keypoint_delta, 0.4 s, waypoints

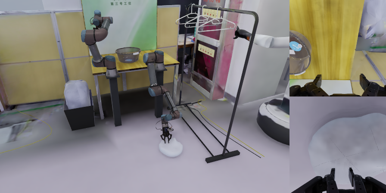R 219 1525 1695, 6 69 -72, 100 0 8, 35. L -585 449 2513, -13 89 44, -95 1 -30, 88. Camera 1614, -1 47 88, 100 2 0

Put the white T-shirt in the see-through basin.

R502503495506500500497499500 L500500500496500499504500501
